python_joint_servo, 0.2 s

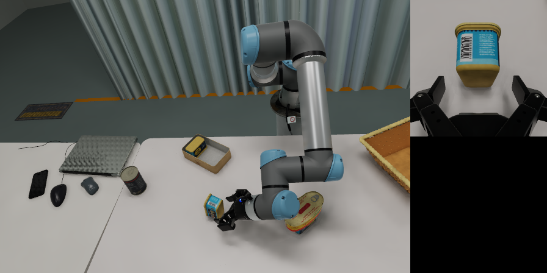R joints 125 -133 -82 -83 44 126, 689 88 47, 14 -77 -62, -98 -19 0, 89. Camera 1020 538 954, -44 -56 -70, -63 75 -20
arm.servo_j([2.178, -2.325, -1.427, -1.440, 0.776, 2.193])
arm.gripper.move(0.089)

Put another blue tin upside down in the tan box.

arm.servo_j([2.178, -2.329, -1.420, -1.449, 0.773, 2.202])
